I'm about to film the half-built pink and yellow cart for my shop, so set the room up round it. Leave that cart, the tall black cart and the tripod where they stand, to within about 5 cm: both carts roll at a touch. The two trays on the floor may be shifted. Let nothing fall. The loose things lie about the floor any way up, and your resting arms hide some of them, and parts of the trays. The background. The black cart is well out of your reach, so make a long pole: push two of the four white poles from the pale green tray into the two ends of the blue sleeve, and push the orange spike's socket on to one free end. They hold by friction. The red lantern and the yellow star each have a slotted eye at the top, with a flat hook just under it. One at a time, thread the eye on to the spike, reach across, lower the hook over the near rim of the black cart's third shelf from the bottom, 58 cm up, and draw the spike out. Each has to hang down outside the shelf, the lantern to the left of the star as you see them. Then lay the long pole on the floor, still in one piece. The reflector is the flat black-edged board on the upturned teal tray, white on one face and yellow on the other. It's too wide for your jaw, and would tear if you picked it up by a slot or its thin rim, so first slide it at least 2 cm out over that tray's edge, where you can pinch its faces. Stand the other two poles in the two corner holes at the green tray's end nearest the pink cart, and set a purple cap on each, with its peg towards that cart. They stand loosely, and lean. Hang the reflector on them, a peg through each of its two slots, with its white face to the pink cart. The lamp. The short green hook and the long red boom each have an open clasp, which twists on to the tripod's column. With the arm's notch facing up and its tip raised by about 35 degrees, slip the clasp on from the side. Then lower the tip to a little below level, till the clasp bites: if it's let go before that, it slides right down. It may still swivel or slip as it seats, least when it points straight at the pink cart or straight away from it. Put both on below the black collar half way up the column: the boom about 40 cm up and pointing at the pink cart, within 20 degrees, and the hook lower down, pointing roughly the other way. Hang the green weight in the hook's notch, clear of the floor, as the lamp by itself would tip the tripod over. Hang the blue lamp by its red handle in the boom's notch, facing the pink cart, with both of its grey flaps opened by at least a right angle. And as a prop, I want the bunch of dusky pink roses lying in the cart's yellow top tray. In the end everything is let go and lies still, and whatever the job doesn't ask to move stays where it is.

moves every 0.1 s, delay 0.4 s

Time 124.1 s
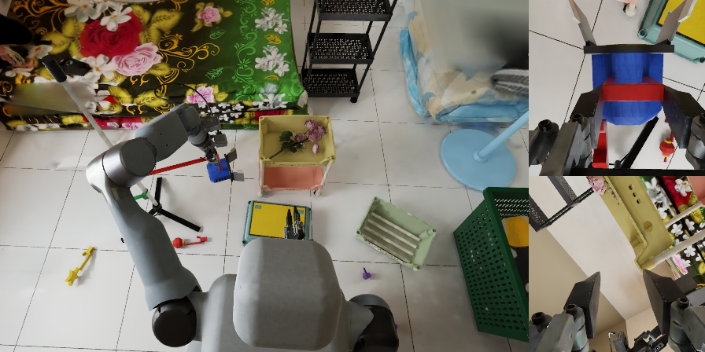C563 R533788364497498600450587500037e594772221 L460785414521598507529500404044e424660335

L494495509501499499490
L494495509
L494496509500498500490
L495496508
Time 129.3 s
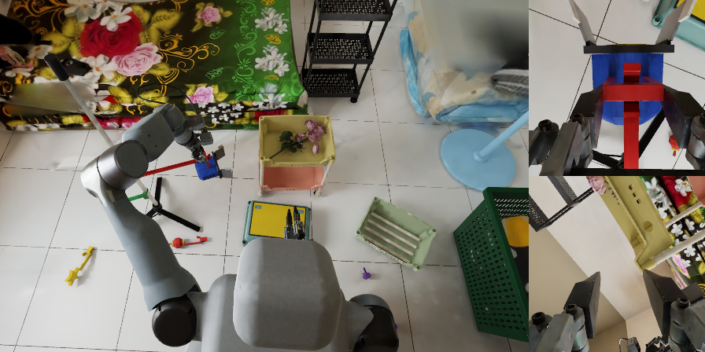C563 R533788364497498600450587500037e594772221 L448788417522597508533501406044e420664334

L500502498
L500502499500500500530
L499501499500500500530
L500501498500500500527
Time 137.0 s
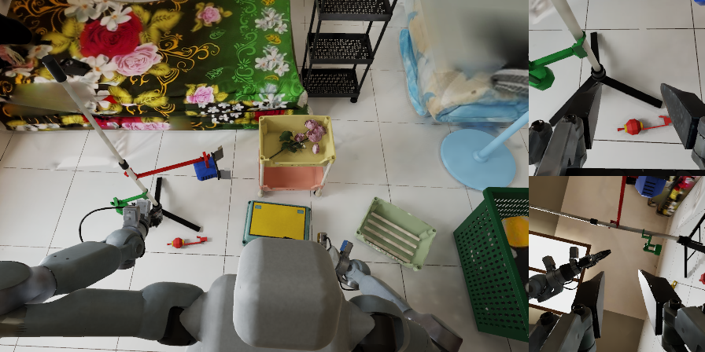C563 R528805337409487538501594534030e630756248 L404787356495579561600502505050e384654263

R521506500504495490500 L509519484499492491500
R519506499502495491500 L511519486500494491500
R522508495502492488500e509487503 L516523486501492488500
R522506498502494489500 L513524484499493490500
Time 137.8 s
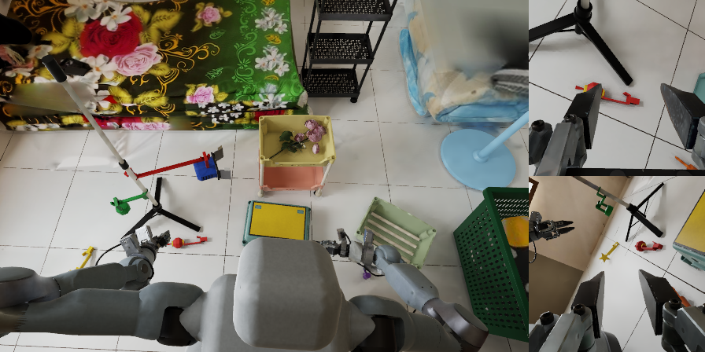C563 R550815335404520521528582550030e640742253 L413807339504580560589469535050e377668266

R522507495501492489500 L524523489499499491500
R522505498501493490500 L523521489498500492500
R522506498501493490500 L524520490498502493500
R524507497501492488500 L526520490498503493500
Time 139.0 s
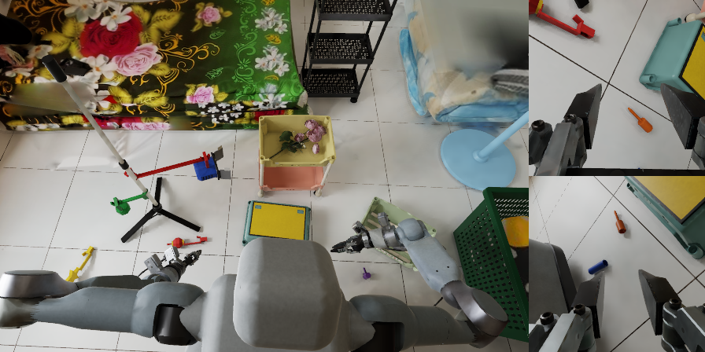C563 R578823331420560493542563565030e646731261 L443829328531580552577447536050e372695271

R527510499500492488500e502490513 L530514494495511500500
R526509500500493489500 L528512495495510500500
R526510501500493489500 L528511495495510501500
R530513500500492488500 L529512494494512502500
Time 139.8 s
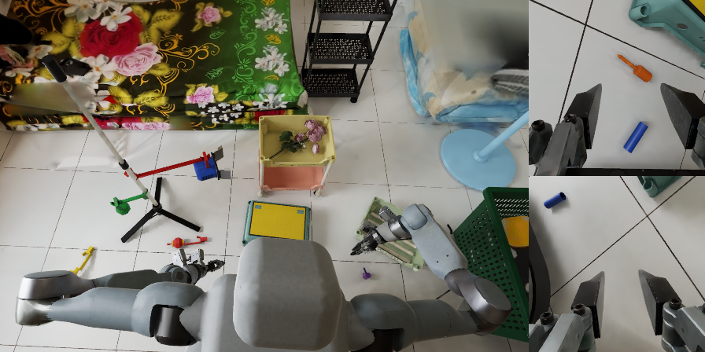C563 R602831330448583479545548575030e647726268 L466841318543587525585452522050e373713274

R528515504500495490500 L522508497495510502500e511531505
R529517505500495489500 L522510494494511504500e514534507
R525515505500496491500 L522509495494510503500
R525515506500496491500 L522508495494510503500
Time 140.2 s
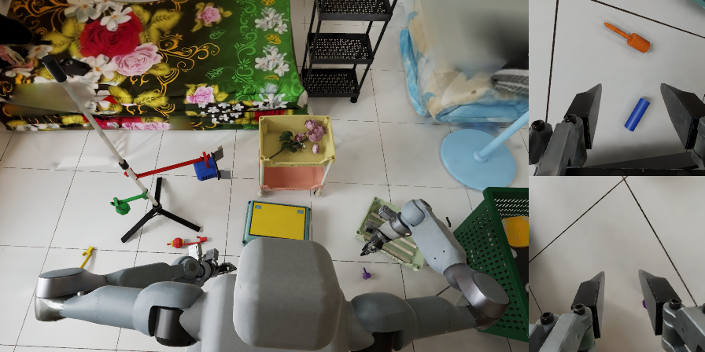C563 R613835331463590476546540579030e646726272 L476845315543590511589456512050e377725277

R529518507500496490500 L520510494494511505500
R524517506500497491500 L521509493494510504500
R525517507500498491500e496501514 L520510492494510504500
R527518508500498491500e495502516 L519512491494512505500
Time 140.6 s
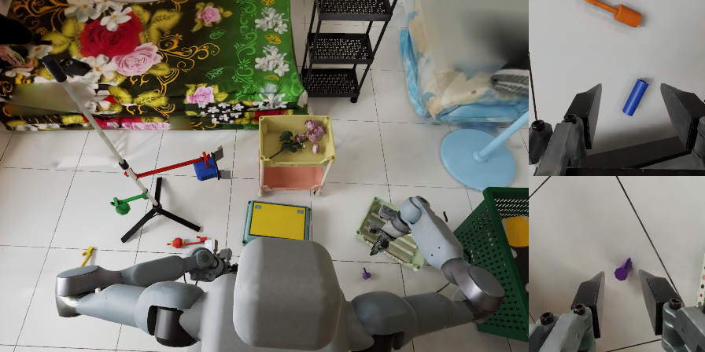C563 R626841333478594474546534582030e645727276 L484848311538592496592462502050e382737281

R526516508500499492500 L520511492495511504500
R526517508500499492500 L518512493495510505500
R528519509500499491500 L518514490494511506500e531516533
R525518509500499492500 L518512491495510505500e530511536
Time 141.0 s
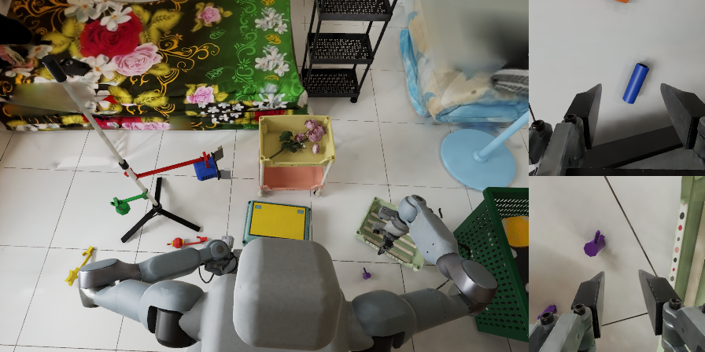C563 R637848336491596473547527584030e643729281 L492852307530593481594467490050e391748289

R526517509500500491500 L514515493496511507500
R527517509500500491500 L513517492496511508500
R524516508499500492500 L516516492497510507500
R514510505499500496500 L507511496498505505500e523498527
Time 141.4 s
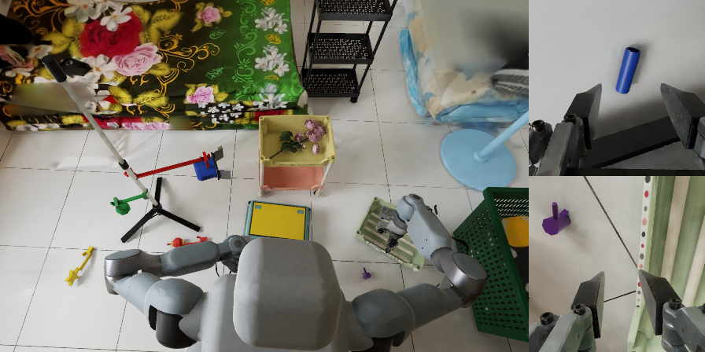C563 R648854339503596473549522584030e640732286 L500855303521593470594472479050e403756299

R511508505500501497500 L504509497499504504500e519492528
R513509505500501496500 L500510502500505505500
R512509505500500496500 L504509498499505504500
R509507505500499497500 L503509498499504504500e519496518
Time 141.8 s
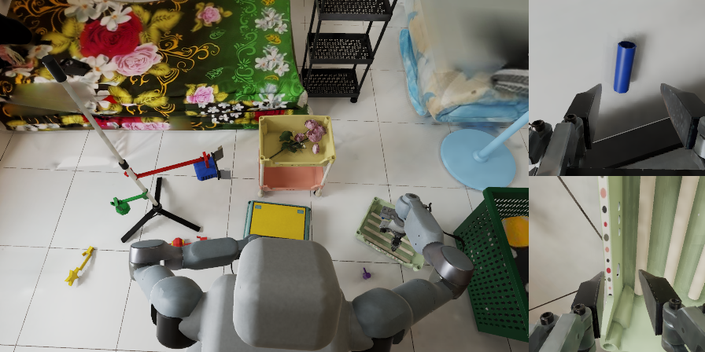C563 R657860342513595473552517584030e636736292 L505861299508593464593480468050e416761309

R508505504500500497500 L502507499500503503500e517492521
R506505503 L501506502500503503500
R505505503500500498500 L500506500500502502500
R506505503 L502505500500502502500
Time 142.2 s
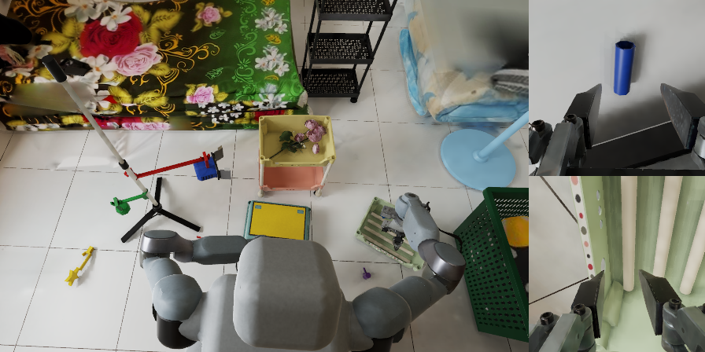C563 R661862343518595472553515584030e633738295 L506863298501592462592484463050e422759316

R504505503500499498500 L502505499500502502500e515492516
R504504503 L502504499499502502500e515489519
R500503502 L498503503
R499501502 L499502502
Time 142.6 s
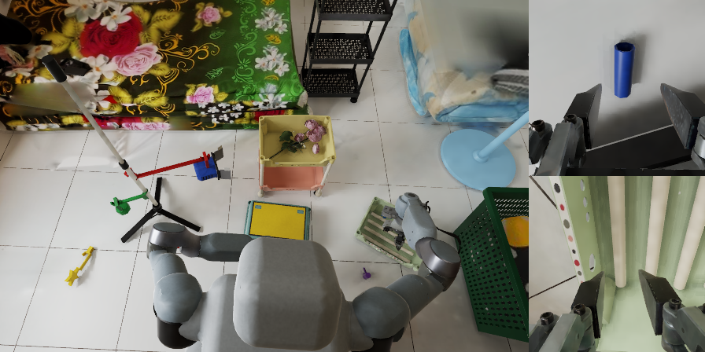C563 R664864344520594472554513583030e631740297 L507865298497592462591487460050e428757322

hold
hold
hold
hold
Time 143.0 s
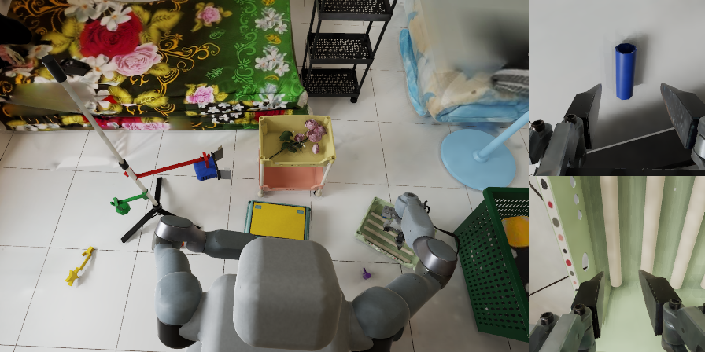C563 R665864345521594472554513583030e630741298 L507866298494592462590488458050e431756324

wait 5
R502514494 L498513495500500499500
R503525489 L497524491
R503528483 L493527488500501500500
R505522485 L496522490e507502501
R505517489 L497518493e508498506
R504514491 L497514497
R503512492 L497512499
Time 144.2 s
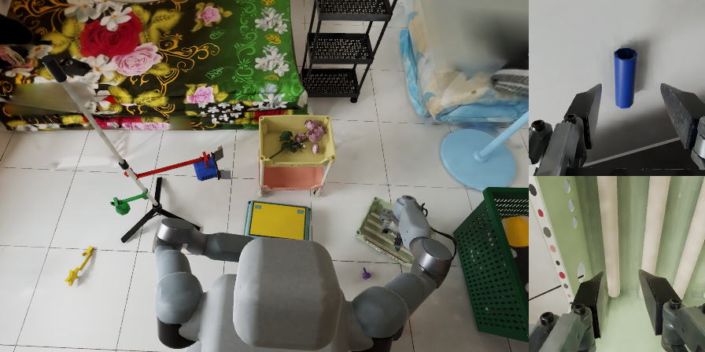C563 R666871343522594473552512584030e627744299 L507873296496592462590487458050e432758323

R503510493 L498510498
R503509494 L498508497e506496506
R503508494 L499507497e507495508
R502508494 L498507500
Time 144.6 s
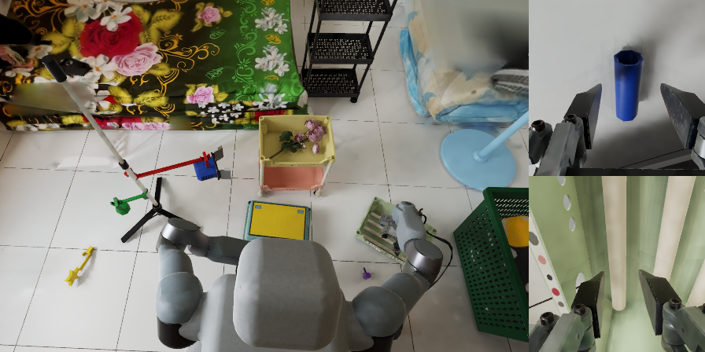C563 R667877340522594473553512584030e623748300 L506879293496592462590487458050e435758324

R502506495 L498506500
R501504496500501500492 L499504501501500499479
R501504497500501500492 L500503500500500499479e504496506
R500503497500501500472 L499502499500500500460e505495506
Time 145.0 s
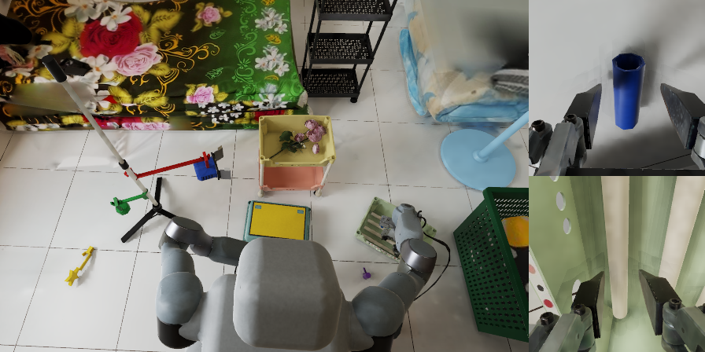C563 R668880339522594473553512584030e621750301 L506882292496592462590487458050e437758325

R500502497500501500477 L498502501501501501467
R500501497500501500486 L499501501501500500477
R501501497500501500486 L499501501500500500477
R501501497499500500486 L499501501500500500477
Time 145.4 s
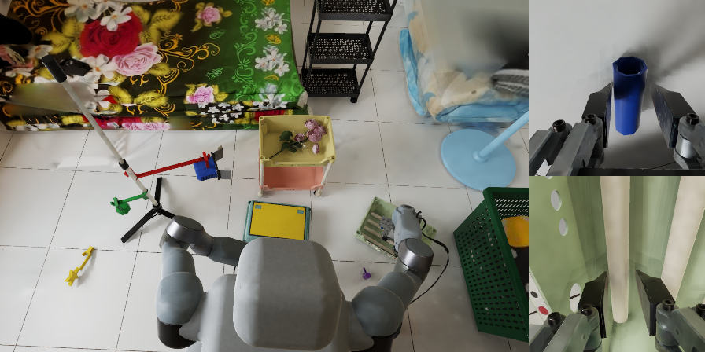C563 R668881339522594473553512584015e619751302 L506883292496592462590486458024e438758326

R501501497 L498501502
R500501497 L498501502
R500501497 L499501501
R500501497 L498501501
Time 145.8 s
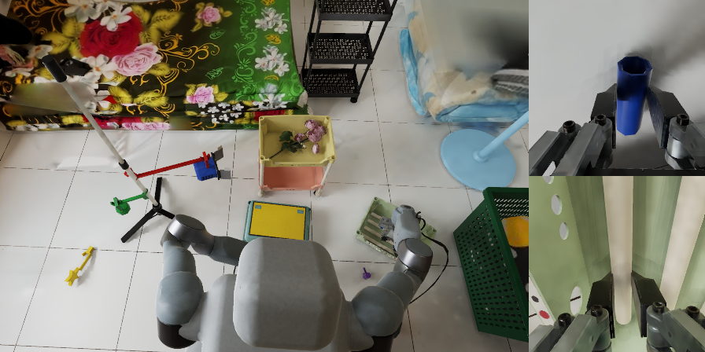C563 R668881339522594473553512584015e619751302 L506883292497592462589486458024e438757326

R500501497 L498501502
R500501497 L498501501
R500500497 L498501501
R500500497 L498501501
R500501498 L498501501
L498501501
L499501501
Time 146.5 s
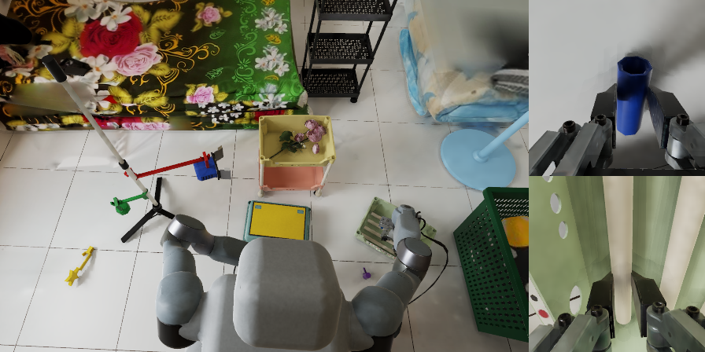C563 R668881339522594473553512584015e619751302 L506883292497592462589486458024e438757326

R501480498 L499481501
R501460498 L499462502
R501449502 L507450505501499496490
R494450507 L515449508502497491490
